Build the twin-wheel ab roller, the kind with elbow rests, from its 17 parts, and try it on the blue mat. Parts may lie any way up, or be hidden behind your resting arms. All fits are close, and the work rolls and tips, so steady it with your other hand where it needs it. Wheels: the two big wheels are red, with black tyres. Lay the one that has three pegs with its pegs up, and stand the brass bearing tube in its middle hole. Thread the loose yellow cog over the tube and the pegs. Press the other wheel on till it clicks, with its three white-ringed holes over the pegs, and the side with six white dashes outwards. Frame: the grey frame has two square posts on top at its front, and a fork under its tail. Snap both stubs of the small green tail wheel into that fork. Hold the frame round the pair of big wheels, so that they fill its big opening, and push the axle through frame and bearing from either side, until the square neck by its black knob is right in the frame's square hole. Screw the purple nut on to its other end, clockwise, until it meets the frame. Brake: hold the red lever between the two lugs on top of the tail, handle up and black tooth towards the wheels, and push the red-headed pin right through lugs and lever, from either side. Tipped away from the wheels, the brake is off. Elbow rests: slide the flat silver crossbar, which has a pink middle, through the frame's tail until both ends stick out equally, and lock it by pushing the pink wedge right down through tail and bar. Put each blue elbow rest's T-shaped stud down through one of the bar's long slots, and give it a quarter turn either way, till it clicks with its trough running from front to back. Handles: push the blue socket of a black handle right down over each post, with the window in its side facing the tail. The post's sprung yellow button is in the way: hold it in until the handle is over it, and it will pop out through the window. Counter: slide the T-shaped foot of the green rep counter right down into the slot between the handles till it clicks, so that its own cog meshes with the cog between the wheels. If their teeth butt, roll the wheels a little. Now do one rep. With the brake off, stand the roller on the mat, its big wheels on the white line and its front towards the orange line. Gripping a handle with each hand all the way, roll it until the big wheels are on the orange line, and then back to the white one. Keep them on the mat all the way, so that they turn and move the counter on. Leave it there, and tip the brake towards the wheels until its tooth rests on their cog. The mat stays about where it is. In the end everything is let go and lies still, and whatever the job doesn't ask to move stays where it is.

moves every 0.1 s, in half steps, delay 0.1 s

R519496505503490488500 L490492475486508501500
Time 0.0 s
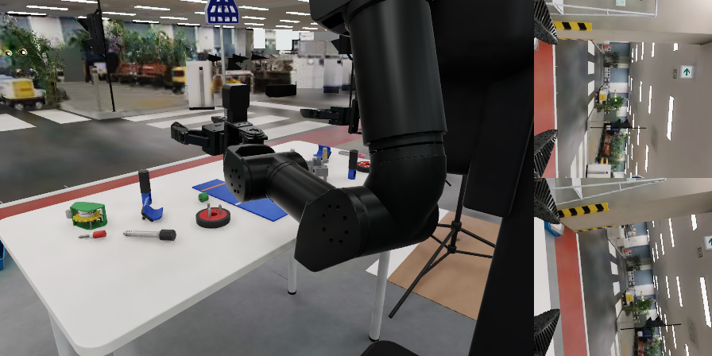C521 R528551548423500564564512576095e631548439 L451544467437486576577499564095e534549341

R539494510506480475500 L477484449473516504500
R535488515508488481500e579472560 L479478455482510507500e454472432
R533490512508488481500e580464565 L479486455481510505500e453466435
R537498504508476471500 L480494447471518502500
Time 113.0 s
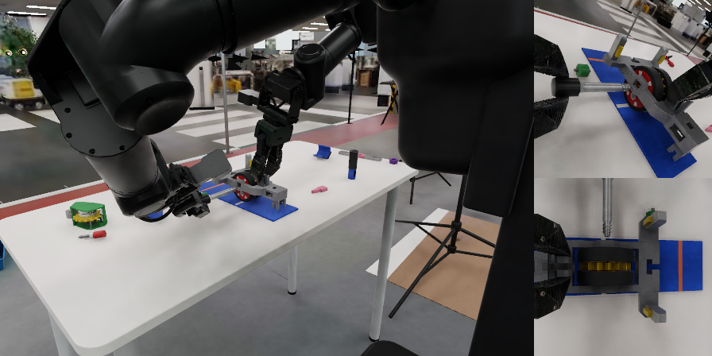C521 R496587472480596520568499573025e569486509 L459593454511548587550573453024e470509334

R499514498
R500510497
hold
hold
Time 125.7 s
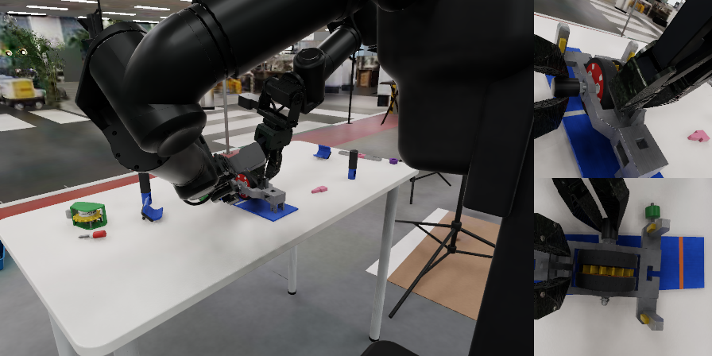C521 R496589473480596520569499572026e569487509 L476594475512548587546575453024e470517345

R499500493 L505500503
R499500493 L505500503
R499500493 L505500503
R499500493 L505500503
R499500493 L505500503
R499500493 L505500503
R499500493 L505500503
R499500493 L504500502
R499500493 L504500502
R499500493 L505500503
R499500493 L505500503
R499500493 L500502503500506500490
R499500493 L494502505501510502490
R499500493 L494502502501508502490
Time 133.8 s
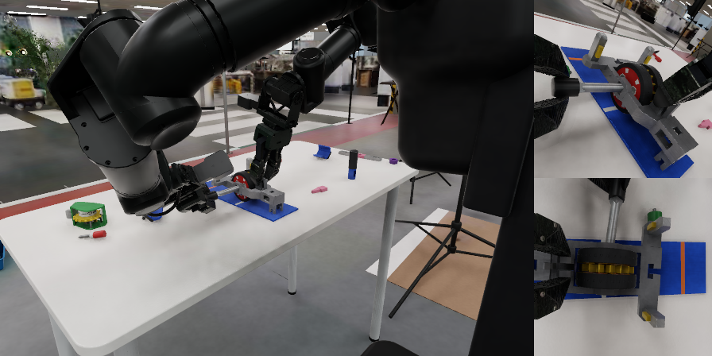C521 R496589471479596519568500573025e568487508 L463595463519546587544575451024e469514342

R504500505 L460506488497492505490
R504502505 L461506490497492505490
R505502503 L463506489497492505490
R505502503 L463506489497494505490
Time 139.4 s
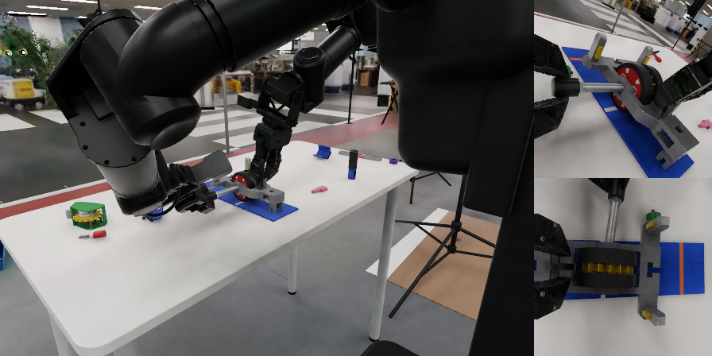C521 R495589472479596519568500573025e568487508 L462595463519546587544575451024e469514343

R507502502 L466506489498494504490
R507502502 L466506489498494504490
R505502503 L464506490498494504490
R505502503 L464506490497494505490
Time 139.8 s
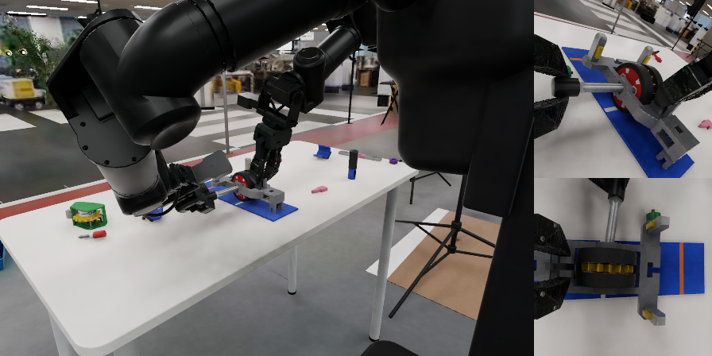C521 R495589471479596519568500573025e568487508 L462595463519546587544575451024e469514343

R505504503 L464504490497492505490
R505502503 L464504490497492505490
R507502502 L466506489498494504490
R507502502 L466506489498494504490
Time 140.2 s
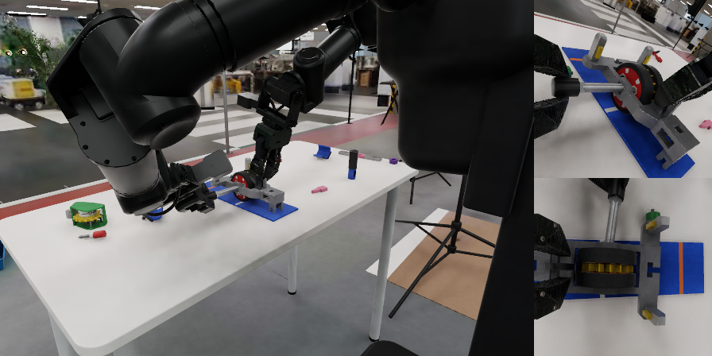C521 R495589472479596519568500573025e568487508 L462595463519546587544575450024e469514342

R505504503 L464506490498492504490
R505504503 L464506490498492504490
R505502503 L464506490497492505490
R507502502 L466506489497494505490
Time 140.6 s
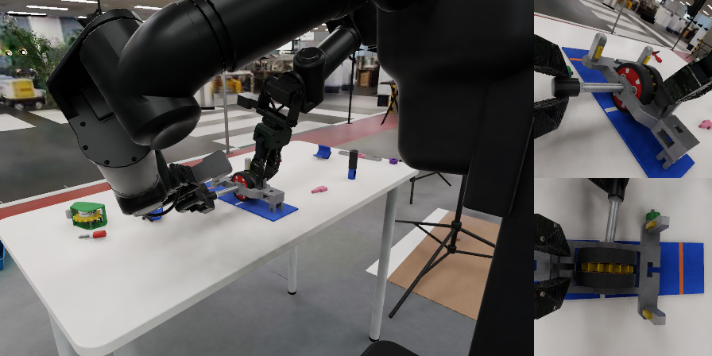C521 R495589472479596519568501573025e568487508 L462595463519546587544575451024e469514343

R507502502 L466506489498494504490
R507502502 L466506489498494504490
R505504503 L464506490498494504490
R505504503 L466506489497492505490
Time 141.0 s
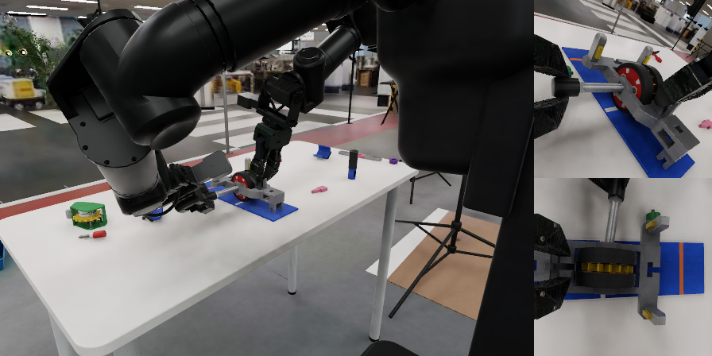C521 R495589472479596519568501573025e568487508 L462595463519546587544575451024e469514343

R505502503 L466504489497492505490
R507502502 L466504489498494504490
R507502502 L466506489498494504490
R507502502 L464506490498494504490
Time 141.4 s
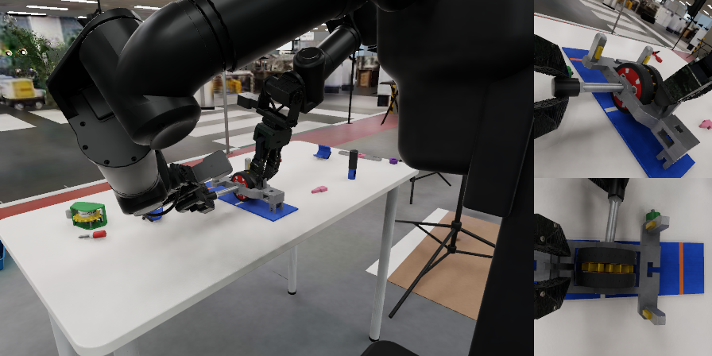C521 R495589472479596519568501573025e568487508 L462595463519546587544575451024e469514342

R505504503 L464506490498494504490
R505504503 L464506490497492505490
R505502503 L464504490497492505490
R507502502 L466504489498494504490
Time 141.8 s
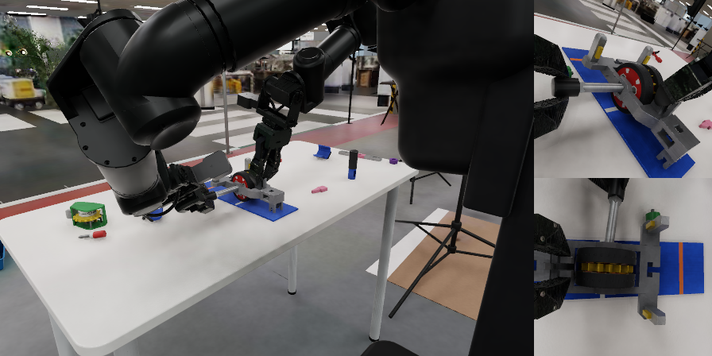C521 R495589472479596519568500573025e568487508 L462595463519546587544575451024e469514343

R507502502 L466506489498494504490
R507502502 L466506489498494504490
R505504503 L465506492497492505490
R505504503 L465506492497492505490
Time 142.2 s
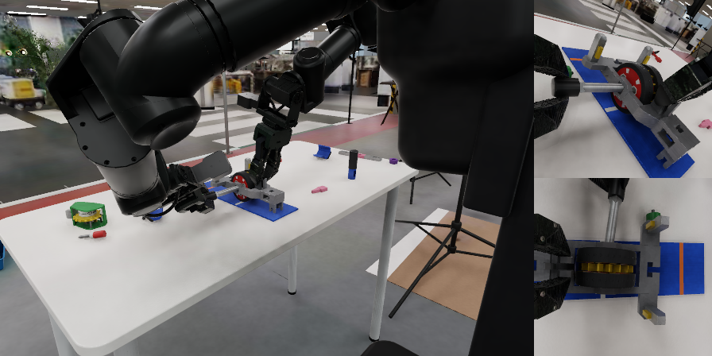C521 R495589472479596519568501573025e568487508 L462595463519546587544575451024e469514343

R507502502 L466504489498494504490
R506502501 L466506489497494502490
R507502502 L466506489497494502490
R505504503 L465504492498494504490
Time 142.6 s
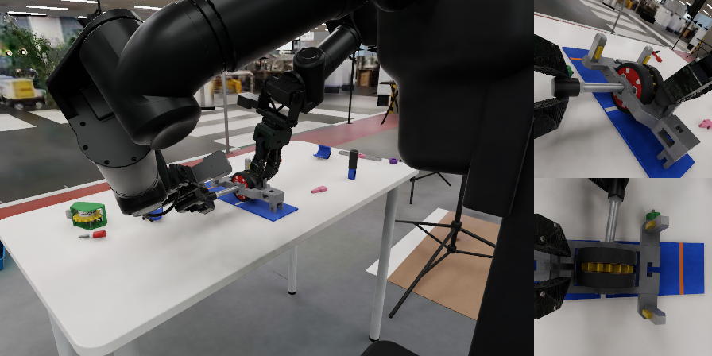C521 R495589471479596519568501573025e568487508 L462595463519546587544575450024e469514343

R505504503 L465504492498492504490
R505502503 L465504492497492505490
R507502502 L466504489497494505490
R507502502 L466504489498494504490
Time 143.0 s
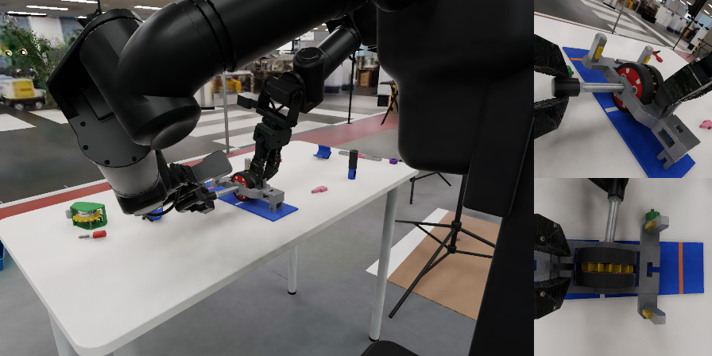C521 R495589472479596519568500573025e568487508 L462595463519546587544575450024e469514343

R507502502 L466504489498494504490
R507504502 L467504491498494504490
R507504502 L467504491498494504490
R507502502 L470504485491486502490
R506500501502502499490 L477502480486478498490
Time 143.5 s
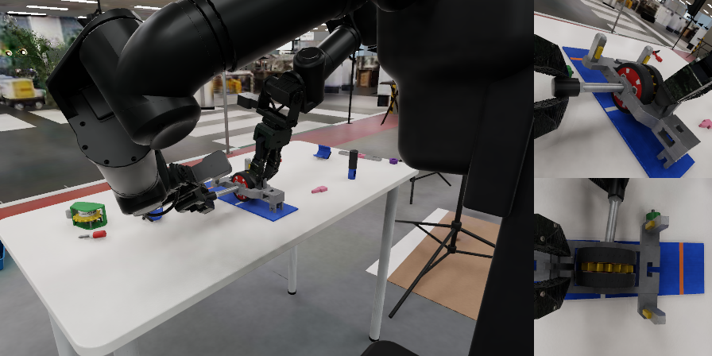C521 R495589472479596519568501573025e568487508 L462595463518547586544574450024e469514342

R506500501 L483500478483476498490
R506502498 L487498477483478498490
R506502498 L490498487481486489490
R502500496 L501494502479496481490
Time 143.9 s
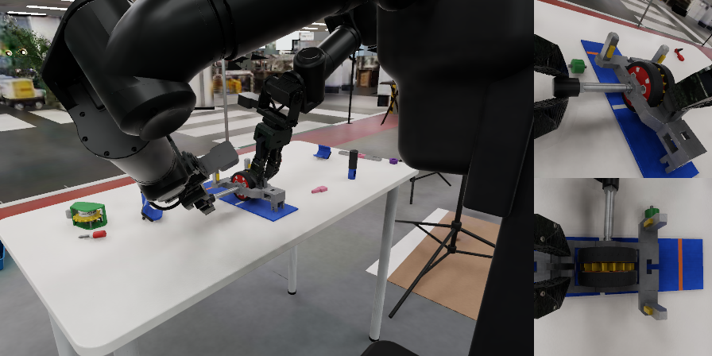C521 R496589472480596520569499572024e569487508 L462596459509557582554566448024e469510337

L499492511478498479490
Re507510502 L498492514480498478490
Re507512502 L498492514480498478490
R496500495 L498492514480498478490
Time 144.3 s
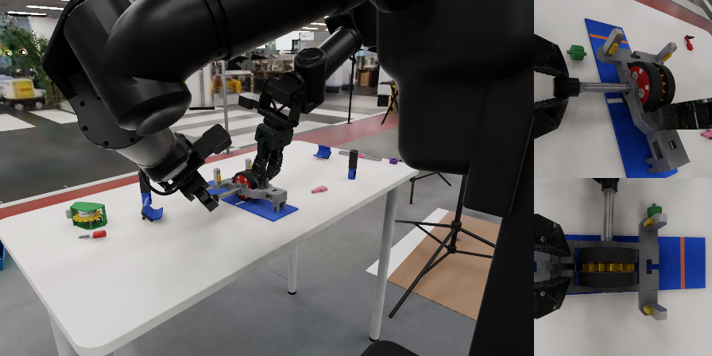C521 R497589473480596521569499572025e569488509 L464596460519568571564546439024e468510340

R496498495 L501490517480500478490
R498498494 L505490519481500477490
R498500494 L507488522481500477490
R498500494 L512488524481500477490
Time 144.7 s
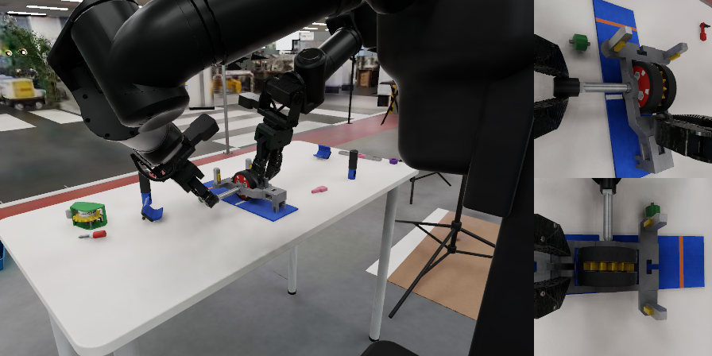C521 R496589473480596521569499572025e569489509 L464597460531575558571523433024e466510347

R498500491 L513486526481500477490
R500500490 L516484526483500475490
R497498490 L512484524493500485490
R497498490 L509486521
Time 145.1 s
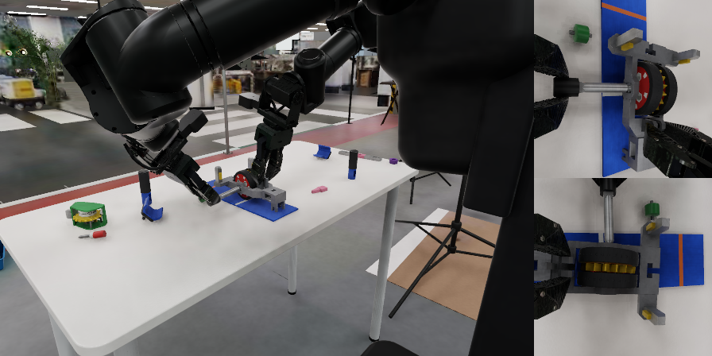C521 R497589474481596521570498572025e569489509 L465597462542578547573501432024e465512356

R496498488 L507488515
R496498488 L507488515
R496498488 L507486515
R496498488 L507486515
R496498488 L506488513
R496498488 L506488513
R496498488 L507486515
R496498488 L507486515
R496498488 L506488513
R496498488 L506488513
R496498488 L506486513
R496498488 L502486503501500502490
R496498488 L498484494497500505490
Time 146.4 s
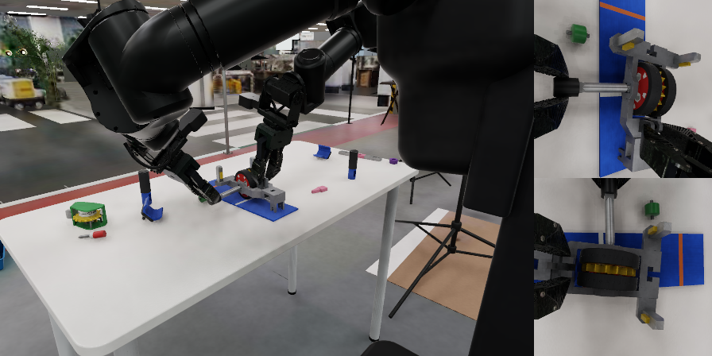C521 R497589474481596521570498572025e569489509 L466597462543578546573500432024e465511358

R497498490 L494486489495500507490
R498498491 L494488489497502505490
L493490491495500504490
L490494487495500504490
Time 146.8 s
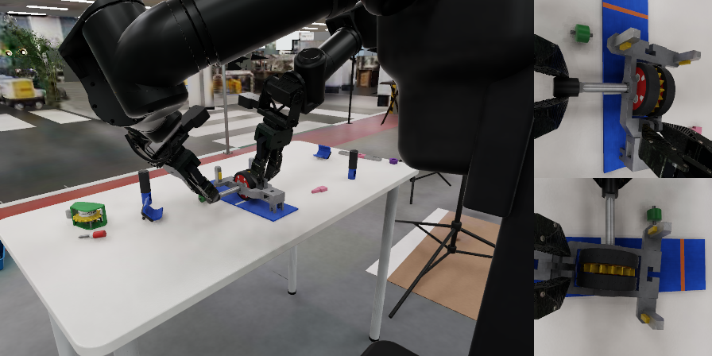C521 R496589472480596520569500573025e569489509 L465595460540581543573501431024e464510356

R502502506 L489496486497500505490
R502502506 L486496483494498505490
R501502507 L489498486495498504490
R501500507 L493498491
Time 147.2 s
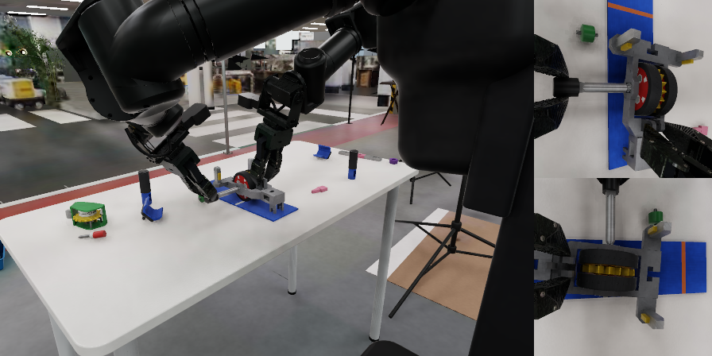C521 R496589471480596519568500573025e569489508 L464594458538583541572501431024e463508356

R502500506 L495500494
R501500504 L496502495
R501500504 L496502495
R501500504 L496500495
R501500504 L496500495
